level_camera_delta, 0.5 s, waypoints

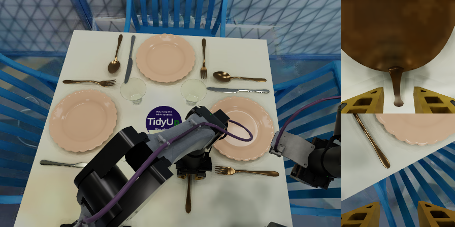R 316 537 91, 6 98 16, 48 -17 86, 34. L 59 679 79, -2 91 -40, 100 0 -7, 25. Camera 698, 0 92 38, 100 0 0

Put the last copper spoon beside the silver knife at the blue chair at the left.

R500500500500500500499 L498499499499500501499
